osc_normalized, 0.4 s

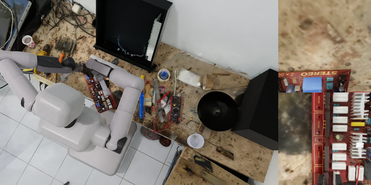R 288 51 32, -16 -18 -97, -74 67 0, 17. L 361 188 36, 34 -30 -89, 67 75 0, 44. Camera 18 -335 1482, 23 11 -97, 42 -91 0

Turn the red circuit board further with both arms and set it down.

[-0.004, -0.002, 0.091, 0.004, -0.004, 0.001, 0.50, 0.005, 0.000, 0.086, 0.004, 0.000, 0.004, -0.29]
